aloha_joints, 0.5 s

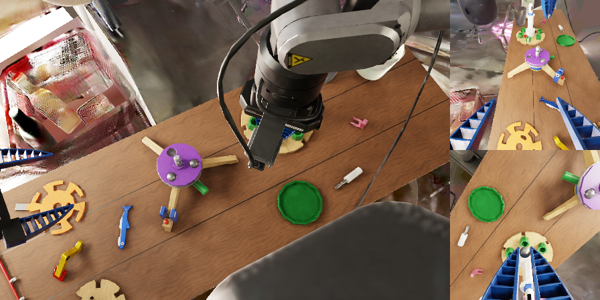R joints -108 -74 87 -114 70 -79 20, 329 -172 279, -4 5 -100, 75 66 0, 15. L joints -83 84 -94 -81 -10 -65 15, 404 182 296, 3 -86 -51, -100 -4 1, 91. Camera 131 19 878, 32 -16 -93, -45 -89 0
[-1.454, 1.474, -1.633, -1.414, -0.168, -1.128, 0.254, 0.89, -1.887, -1.291, 1.525, -1.984, 1.222, -1.376, 0.357, 0.15]

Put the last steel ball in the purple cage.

[-1.454, 1.474, -1.633, -1.414, -0.168, -1.128, 0.254, 0.90, -1.929, -0.746, 1.491, -1.402, 1.222, -1.447, 0.099, 0.00]
